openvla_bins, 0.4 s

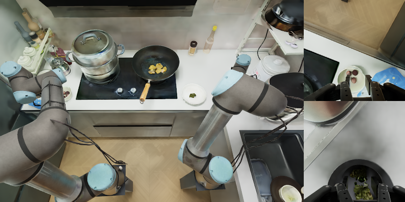R 588 -87 1215, 22 48 85, -71 67 -19, 50. L -627 -49 1036, -1 30 95, -92 36 -12, 34. Camera 1067, 0 -50 -87

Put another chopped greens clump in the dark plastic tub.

96 108 106 118 107 90 148 128 128 128 128 128 128 99
